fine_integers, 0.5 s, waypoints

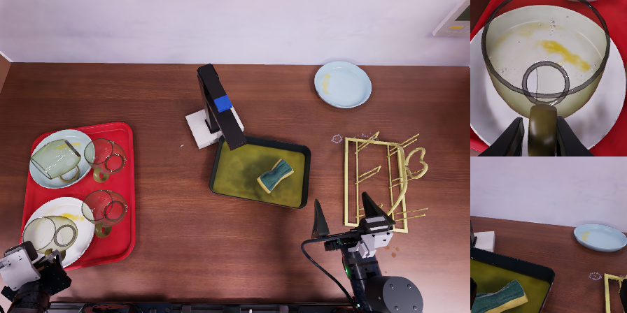R 251 -219 189, 99 15 -6, 16 -99 5, 95. L 130 432 76, 64 33 -69, 46 -89 1, 23. Camera 149 -1 707, 36 1 -93, 2 -100 0
25108,-21853,18944,-22239,-2230,-21017,9530,13019,43240,7588,-26530,-6558,-11345,2286

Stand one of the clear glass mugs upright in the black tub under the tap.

28217,-18294,22554,-20114,-8144,-22421,5398,12826,42888,6988,-26676,-6885,-11107,0
